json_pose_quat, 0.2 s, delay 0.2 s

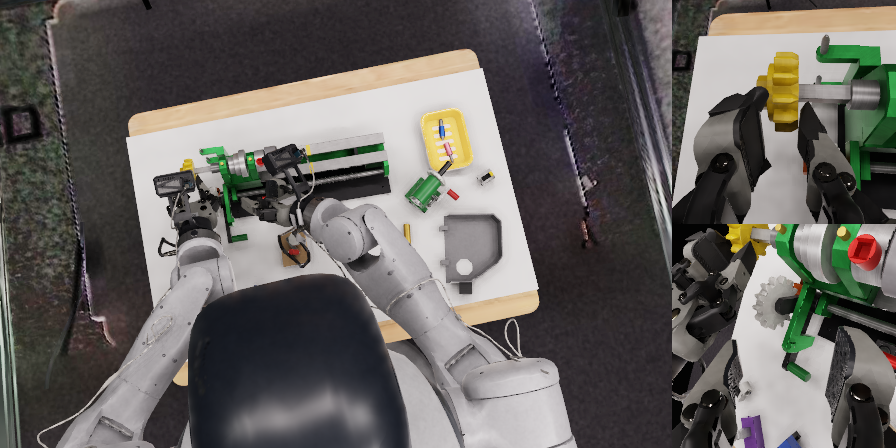R 410 50 158, 50 68 -54, 31 -72 -62, 58. L 469 171 128, 86 7 -51, 4 -100 -7, 17. Camera 155 -49 1361, 14 -3 -99, -20 -98 0
{"right": {"position": [0.410, 0.050, 0.158], "rotation": [0.370, -0.876, -0.050, -0.304], "gripper": 0.058}, "left": {"position": [0.469, 0.171, 0.128], "rotation": [0.039, -0.870, 0.001, -0.492], "gripper": 0.017}}

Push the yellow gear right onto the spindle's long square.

{"left": {"position": [0.465, 0.152, 0.128], "rotation": [0.027, -0.872, 0.009, -0.490], "gripper": 0.000}}
